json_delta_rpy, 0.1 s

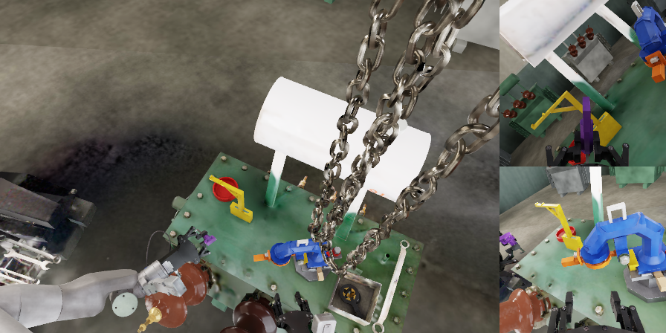R 350 -13 161, 74 59 -32, 53 -81 -26, 49. L 405 261 154, 91 -41 -3, -33 -68 -65, 15. Camera 149 0 1107, 47 22 -86, 43 -90 0

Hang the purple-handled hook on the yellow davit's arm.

{"right": {"position": {"x": 4.2, "y": -13.0, "z": -3.2}, "rotation": {"roll": -0.5, "pitch": -1.2, "yaw": -0.3}, "grip": 0.71}, "left": {"position": {"x": 5.8, "y": 4.8, "z": -0.1}, "rotation": {"roll": -2.4, "pitch": 0.4, "yaw": 1.2}, "grip": 0.00}}
